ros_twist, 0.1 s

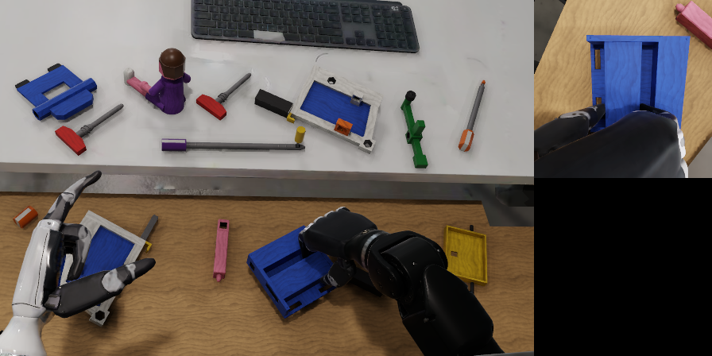R 404 2 -63, -9 14 -99, 84 55 0, 37, tips -22 86 168, -23 142 175, -27 102 120, -46 104 116, -64 103 111. L 325 260 174, 53 -83 15, 81 55 21, 93, tips -8 65 166, -8 171 173, 7 99 122, 26 105 118, 44 109 116. Camera 8 192 713, 57 -13 -81, -2 -99 14

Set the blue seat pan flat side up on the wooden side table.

right_twist: {linear: {x: 0.001, y: 0.000, z: 0.005}, angular: {x: 0.00, y: 0.00, z: 0.00}}
right_gripper: {position: 0.000}
right_thumb: {thumb_x: 0.000, thumb_y: 0.000, thumb_z: 0.000}
right_index: {index_x: 0.000, index_y: 0.000, index_z: 0.000}
right_middle: {middle_x: 0.000, middle_y: 0.000, middle_z: 0.000}
right_ring: {ring_x: 0.000, ring_y: 0.000, ring_z: 0.000}
right_little: {little_x: 0.000, little_y: 0.000, little_z: 0.000}
left_twist: {linear: {x: 0.000, y: 0.000, z: 0.000}, angular: {x: 0.00, y: 0.00, z: 0.00}}
left_gripper: {position: 0.093}
left_thumb: {thumb_x: 0.000, thumb_y: 0.000, thumb_z: 0.000}
left_index: {index_x: 0.000, index_y: 0.000, index_z: 0.000}
left_middle: {middle_x: 0.000, middle_y: 0.000, middle_z: 0.000}
left_ring: {ring_x: 0.000, ring_y: 0.000, ring_z: 0.000}
left_little: {little_x: 0.000, little_y: 0.000, little_z: 0.000}
